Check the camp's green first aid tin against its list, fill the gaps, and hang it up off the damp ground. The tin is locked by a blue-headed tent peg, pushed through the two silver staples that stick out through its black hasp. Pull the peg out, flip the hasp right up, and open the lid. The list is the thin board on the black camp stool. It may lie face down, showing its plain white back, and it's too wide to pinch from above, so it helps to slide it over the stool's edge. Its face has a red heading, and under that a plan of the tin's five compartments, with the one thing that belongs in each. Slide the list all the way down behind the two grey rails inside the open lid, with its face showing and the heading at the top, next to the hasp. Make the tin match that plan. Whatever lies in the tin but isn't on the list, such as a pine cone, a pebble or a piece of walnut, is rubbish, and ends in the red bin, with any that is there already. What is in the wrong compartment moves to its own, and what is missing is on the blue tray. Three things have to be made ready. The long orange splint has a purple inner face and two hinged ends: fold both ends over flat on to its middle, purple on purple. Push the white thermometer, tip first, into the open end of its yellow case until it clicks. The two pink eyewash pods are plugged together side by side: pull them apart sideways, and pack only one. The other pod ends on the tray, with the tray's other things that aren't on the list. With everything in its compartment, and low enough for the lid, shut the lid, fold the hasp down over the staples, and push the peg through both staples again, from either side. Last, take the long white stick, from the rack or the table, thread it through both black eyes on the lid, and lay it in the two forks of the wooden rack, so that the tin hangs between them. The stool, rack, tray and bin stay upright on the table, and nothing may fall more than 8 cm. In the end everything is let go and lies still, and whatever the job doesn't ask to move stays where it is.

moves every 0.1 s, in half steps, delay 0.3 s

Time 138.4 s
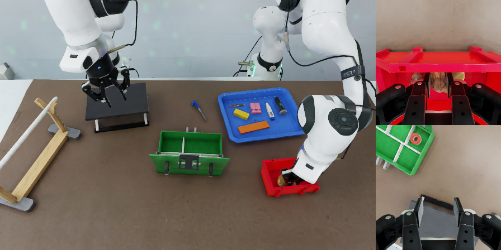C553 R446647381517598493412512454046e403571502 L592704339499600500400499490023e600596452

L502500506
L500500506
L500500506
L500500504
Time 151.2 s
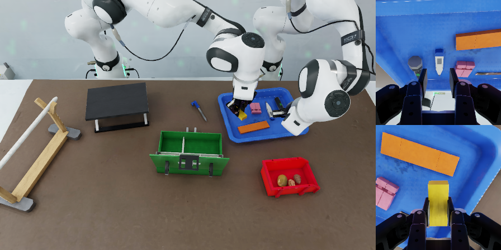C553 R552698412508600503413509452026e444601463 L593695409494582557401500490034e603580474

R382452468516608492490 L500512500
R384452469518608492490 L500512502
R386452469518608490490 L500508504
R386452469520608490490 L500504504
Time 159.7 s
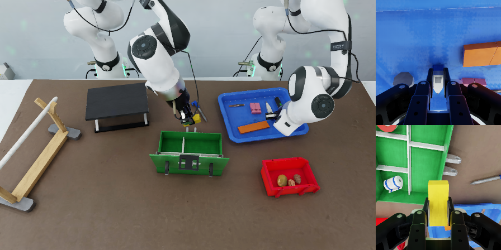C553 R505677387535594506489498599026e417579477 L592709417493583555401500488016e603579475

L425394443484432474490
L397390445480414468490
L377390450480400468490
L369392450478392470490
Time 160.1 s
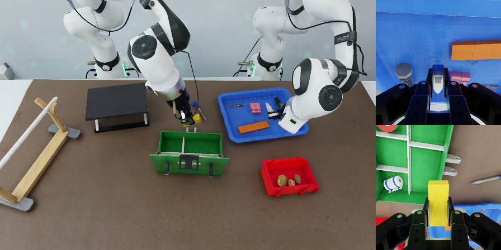C553 R505677387535594506489498599026e417579477 L589699410490587549403502476016e603577479

L369396450478386476490
L373400450480384482490
L377404452482384490490
L377408452484384494490
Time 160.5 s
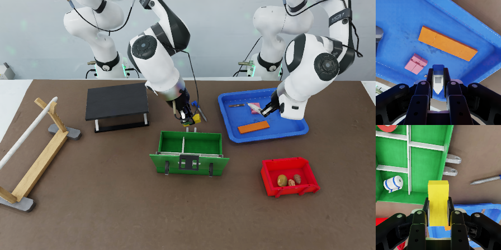C553 R505677387535594506489498599026e417579477 L572683402484593532427510432016e603574490

L385426459488398500490
L390442465490412502490
L406470475496440504490
L418490479500460504490
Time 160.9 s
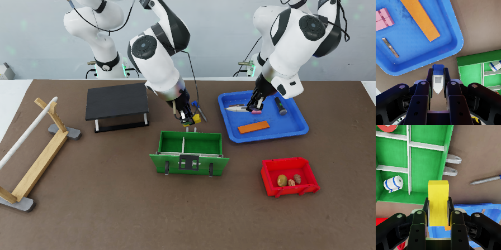C553 R505677387535594506489498599026e417579477 L554668394478597509477503403016e602572499

L438506483502478502490
L448512483504486502490
L458516483504492500490
L464514482504494500490
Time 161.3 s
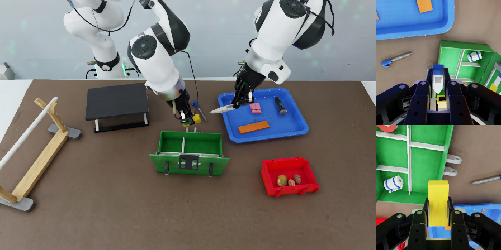C553 R505677387535594506489498599026e417579477 L541662391475597497506498400016e601572502

L470512482504494500490
L476508482504494500490
L480504484506496500490
L480504484506496500490
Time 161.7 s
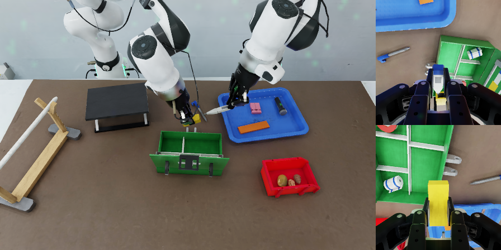C553 R505677387535594506489498599026e417579477 L537663391475597496509498400016e601572501

L480504484506496500490
L482506488506496500490
L486506492
L494502498
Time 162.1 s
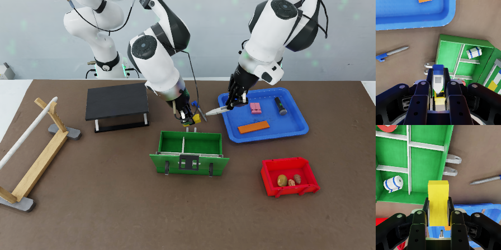C553 R505677387535594506489498599026e417579477 L536663390475597496510498401016e600572500

hold
L504496504
L506494506
L508496506
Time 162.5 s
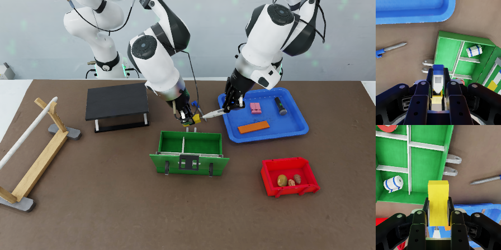C553 R505677387535594506489498599026e417579477 L534665388475597498511501401016e599573496

L508498506
L508498506
L508498506
L508498506
L508498504
L508500504
L506502504
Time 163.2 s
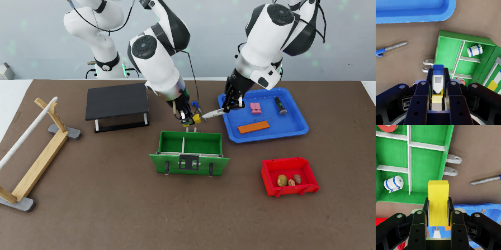C553 R505677387535594506489498599026e417579477 L533664388475597498511501401016e599573496

L506504504
L504504502
hold
hold
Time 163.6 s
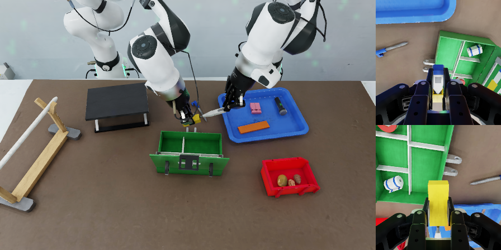C553 R505677387534594506489498599026e417579477 L534664389475597498511501401016e599573497

L500500496
L500500496
L498500496
L498502496
L496504494
L492506494498500504490
L490508496
L488510496
L486510498500500506490
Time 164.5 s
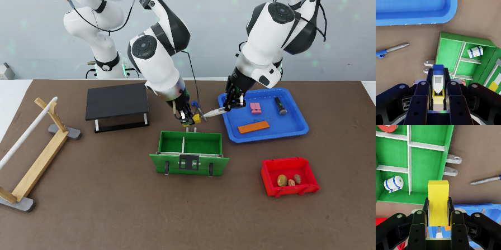C553 R505677387534594506489498599026e417579477 L534664389475597498511501401016e599573497

L484508498500500508490
L482510498500500508490
L478510500502500510490
L472510500502500510490
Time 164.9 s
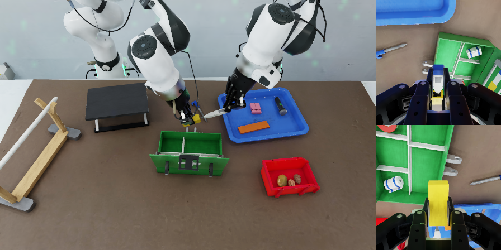C553 R505677387534594506489498599026e417579477 L534665389475597497512500401016e599573497

L468510500502502508490
L468510500502502508490
L464510498502502508490
L462512498502502508490
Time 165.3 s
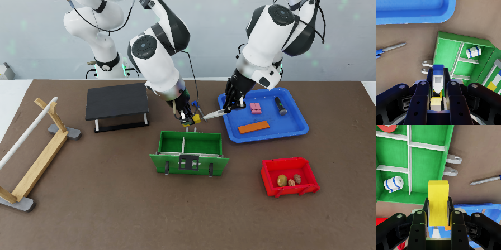C553 R505677387534594506489498599026e417579477 L534665389474596496513499401016e599573497

L462514496502502508490
L458516495504500508490
L456516495504500508490
L456516493504500506490
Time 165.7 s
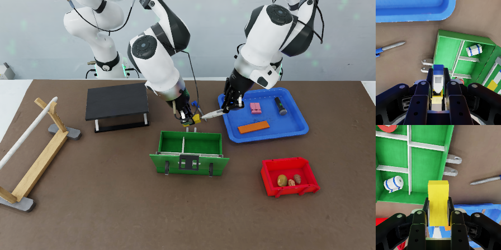C553 R505677387534594506489498599026e417579477 L533666389474596495512499401016e599573497

L456514493504500506490
L454512491504498506490
L456510489504498506490
L454510489504498506490
